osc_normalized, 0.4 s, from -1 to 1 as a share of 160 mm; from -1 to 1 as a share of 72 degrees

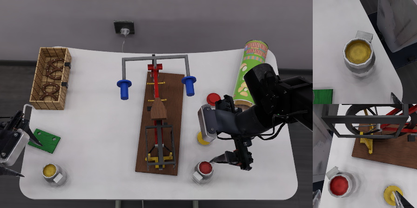R 241 -127 133, -14 61 -78, 99 10 -10, 79. L 219 306 84, -26 -64 -73, -92 39 -1, 79. Camera 2 0 866, 42 0 -91, 0 -100 0

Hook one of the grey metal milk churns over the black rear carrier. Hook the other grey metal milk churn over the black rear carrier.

[-0.047, -0.201, -0.241, 0.058, -0.026, 0.215, -0.82, 0.000, -0.007, 0.000, -0.002, 0.002, 0.003, -0.81]
